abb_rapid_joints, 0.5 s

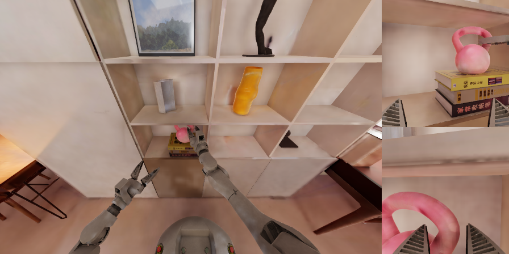R joints -47 -7 -31 -88 7 2 -15, 693 19 238, 97 26 -1, 26 -97 0, 54. L joints 79 39 14 -74 -40 -50 -21, 459 288 120, 93 -38 0, -38 -93 0, 119. Base. Camera 52 25 717, 81 1 -59, 0 -100 0
T_ROB_R: MoveAbsJ [-46.7,-6.6,-30.8,-88.1,7.4,2.1,-15.5], vmax, fine, tool0;
T_ROB_R: g_MoveTo 53.7;
T_ROB_L: MoveAbsJ [78.6,38.6,14.1,-73.9,-40.2,-49.9,-21.4], vmax, fine, tool0;
T_ROB_L: g_MoveTo 118.8;
Set_base [0.0,0.0,0.0];

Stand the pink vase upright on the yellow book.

T_ROB_R: MoveAbsJ [-49.6,-8.1,-30.8,-92.4,7.3,1.8,-15.6], vmax, fine, tool0;
T_ROB_R: g_MoveTo 54.5;
T_ROB_L: g_MoveTo 120.0;
Set_base [-0.1,0.1,0.0];
